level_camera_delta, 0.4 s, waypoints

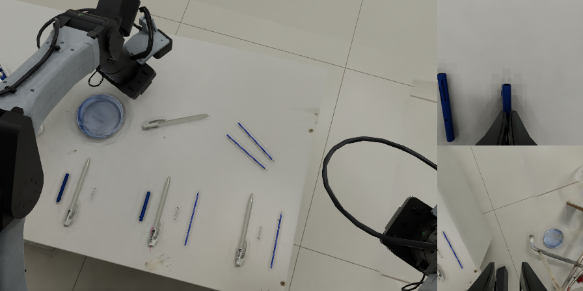R 256 584 70, 15 96 22, 81 0 -59, 20. L -158 790 397, 15 98 16, 75 -1 -66, 4. Camera 812, 0 95 32, 100 0 0

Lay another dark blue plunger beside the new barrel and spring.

R500500500500500500501 L528444456502491499496
